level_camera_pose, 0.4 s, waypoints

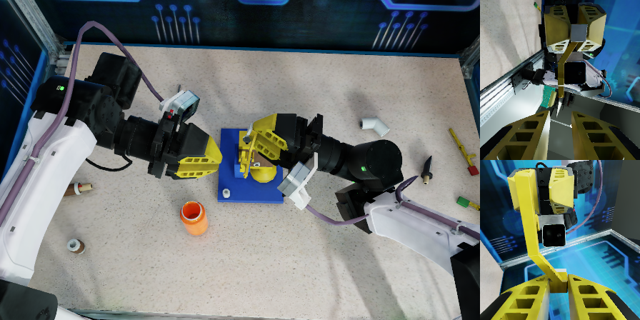R 32 516 294, -94 -28 20, 31 -94 12, 14. L -39 506 235, 94 26 -21, 29 -95 11, 18. Camera 826, 1 90 43, 100 -1 0
R508629324406472520531406512014 L490626309594526479529405511018

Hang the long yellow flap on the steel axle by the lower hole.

R508620321410474536539416538000 L482634308587549494549413489019
